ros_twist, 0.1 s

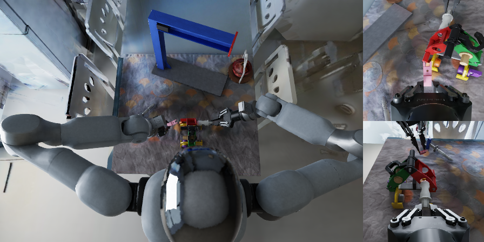R 349 -102 109, -1 70 -71, 100 3 2, 16. L 334 104 114, 34 -35 -87, -91 -37 -20, 17. Camera -8 28 1217, 31 1 -95, 2 -100 -1

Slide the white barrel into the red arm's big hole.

right_twist: {linear: {x: 0.000, y: 0.000, z: 0.000}, angular: {x: 0.00, y: 0.00, z: 0.00}}
right_gripper: {position: 0.000}
left_twist: {linear: {x: -0.076, y: 0.030, z: -0.047}, angular: {x: 0.17, y: 0.46, z: 0.48}}
left_gripper: {position: 0.000}
